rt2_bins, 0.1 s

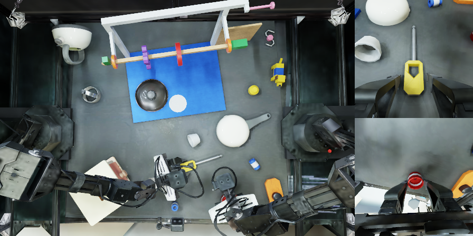R -242 -178 24, -2 0 -100, 32 -95 -1, 42. L -122 -30 20, 21 -72 -66, -95 -30 2, 42. Camera 3 -10 870, 6 1 -100, 0 -100 -1

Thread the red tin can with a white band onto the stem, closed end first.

0 128 128 128 128 128 128 134 128 128 126 128 128 128 78
